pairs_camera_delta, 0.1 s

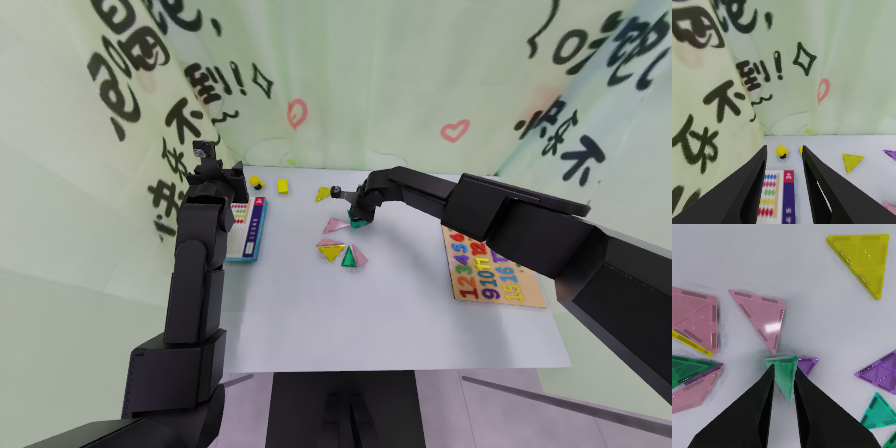R 62 -23 689, -26 42 87, 23 -85 47, 21. L -239 -133 483, -8 -75 66, 99 3 15, 40. Base. Camera 627, -1 -50 -87

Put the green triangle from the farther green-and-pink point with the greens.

R: position x=-1 y=-1 z=+1 rotation rx=-0.2 ry=-0.1 rz=-0.2 grip=-10 | L: position x=+0 y=+0 z=+0 rotation rx=-0.1 ry=+0.0 rz=+0.0 grip=-1 | base forward=+0 left=+0 turn_left=+0.0
